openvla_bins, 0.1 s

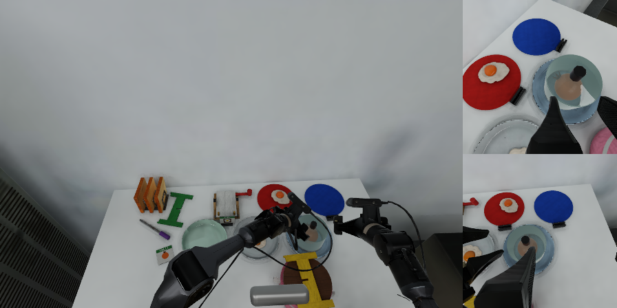R 379 209 770, 8 2 100, 100 1 -8, 97. L 236 241 871, 58 20 79, 59 57 -57, 51. Camera 959, -2 -70 -71

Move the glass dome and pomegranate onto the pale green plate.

134 128 126 128 128 128 251 134 128 131 128 130 130 127
